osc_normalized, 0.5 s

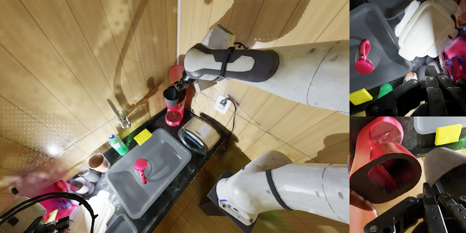R 502 -385 466, 41 18 -89, 5 97 22, 4. L 382 263 405, 19 -9 -98, 43 90 0, 0. Camera 150 0 921, 43 -43 -79, -71 -70 0

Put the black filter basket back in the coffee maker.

[0.150, -0.353, -0.232, 0.002, -0.003, -0.524, 0.99, 0.000, 0.000, 0.000, 0.000, 0.000, 0.000, 0.99]
